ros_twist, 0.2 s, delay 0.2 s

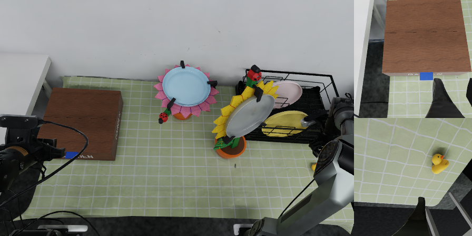R 280 -583 179, -21 -30 -93, 34 -91 22, 68. L 236 297 300, 58 1 -81, -4 -100 -4, 29. Camera 5 -2 893, 47 -7 -88, -1 -100 8

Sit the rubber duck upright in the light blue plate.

right_twist: {linear: {x: -0.016, y: -0.069, z: -0.082}, angular: {x: 0.01, y: 0.64, z: 0.74}}
right_gripper: {position: 0.069}
left_twist: {linear: {x: 0.000, y: 0.000, z: 0.000}, angular: {x: 0.00, y: 0.00, z: 0.00}}
left_gripper: {position: 0.030}
